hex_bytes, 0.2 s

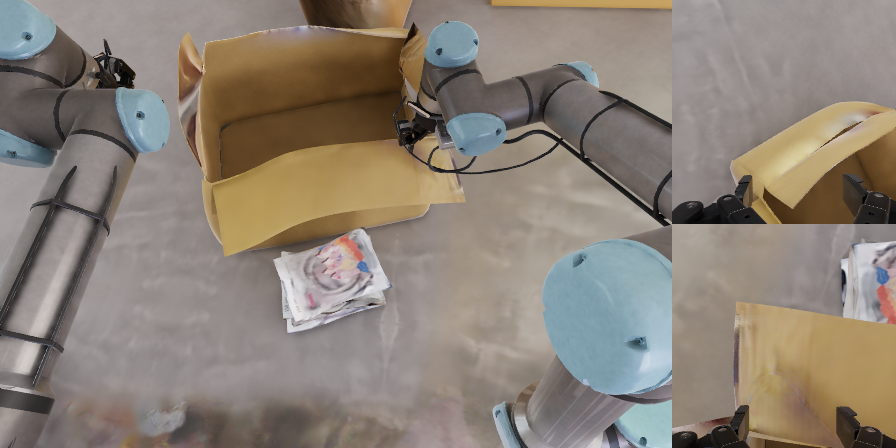R 110 786 611, -4 98 17, -98 -1 -17, 73. L -459 603 581, -10 92 38, 29 -33 90, 77. Camera 1162, -10 87 48, 99 11 0

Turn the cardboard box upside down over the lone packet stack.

7907C07B07D480C7FC2C080784882E8117F887B1F3
